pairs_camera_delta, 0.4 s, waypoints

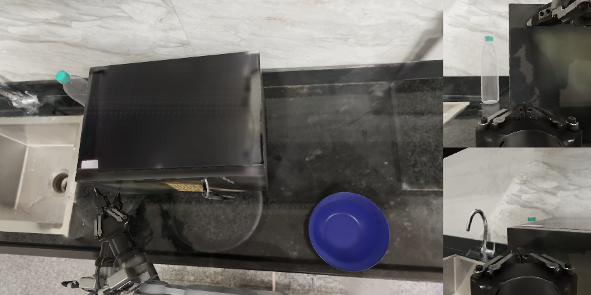R -299 101 738, -53 -79 32, 83 -56 1, 0. L -288 130 867, 5 -96 27, 98 1 -18, 0. Camera 885, -17 -27 -95

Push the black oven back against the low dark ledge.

R: position x=+0 y=+0 z=+0 | L: position x=+1 y=+4 z=-1 rotation rx=+0.1 ry=+0.0 rz=-0.1
